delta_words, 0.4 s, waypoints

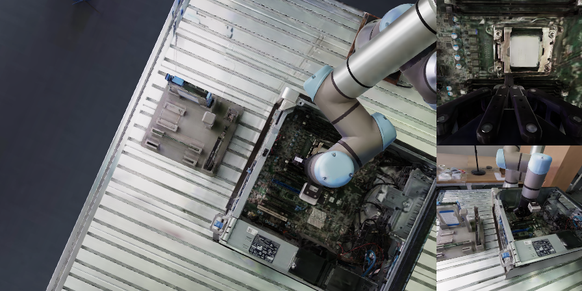R 248 1451 1, 0 100 0, 91 0 -42, 0. Camera 1494, 0 100 4, 100 0 0

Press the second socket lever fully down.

R right 1 up 10 away 1 tipaway 0
